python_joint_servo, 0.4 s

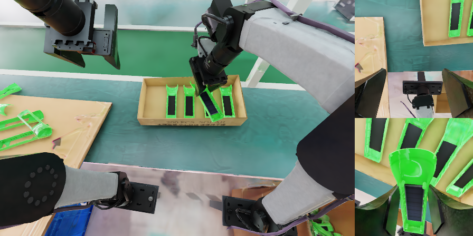R joints 26 108 97 -59 -10 0, 348 -7 153, 21 31 -93, 48 -86 -17, 41. L joints 12 87 110 -87 5 9, 277 258 312, 44 1 -90, 3 -100 0, 87. Camera 23 28 549, 46 8 -88, 13 -99 -2
right.servo_j([0.451, 1.893, 1.696, -1.037, -0.182, 0.002])
right.gripper.move(0.041)
left.servo_j([0.205, 1.510, 1.917, -1.523, 0.080, 0.160])
left.gripper.move(0.087)

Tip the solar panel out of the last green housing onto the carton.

right.servo_j([0.310, 1.737, 1.574, -1.119, -0.277, -0.295])
right.gripper.move(0.000)
